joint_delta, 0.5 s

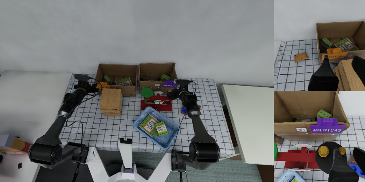R joints 5 77 -58 1 30 -1, 385 -276 224, 70 4 -71, 6 -100 0, 30. L joints -4 66 -51 -2 22 1, 361 267 267, 82 -7 -57, -9 -100 0, 48. Camera -155 -40 1026, 54 3 -84, 7 -100 2

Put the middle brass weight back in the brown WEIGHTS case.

R498526512504467493499 L500500500500500500501
